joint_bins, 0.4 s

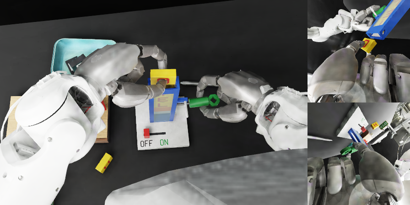R joints 85 -51 -31 98 -74 -32 -10, 415 -96 111, 5 61 -79, -100 8 0, 15, tips -42 -84 194, -42 -109 196, -24 -79 96, -4 -83 91, 16 -88 80. L joints 37 -36 54 113 -95 24 -21, 422 -3 298, -5 -73 -68, 100 -6 0, 13, tips -40 83 193, -41 105 194, -25 76 99, -5 79 94, 14 82 84. Camera 191 54 871, 31 -5 -95, -17 -99 0

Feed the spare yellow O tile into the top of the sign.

128 128 128 128 128 128 128 26 128 128 128 128 128 128 128 128 128 128 128 128 128 128 128 124 128 127 129 123 121 127 22 128 128 128 128 128 128 128 128 128 128 128 128 128 128 128
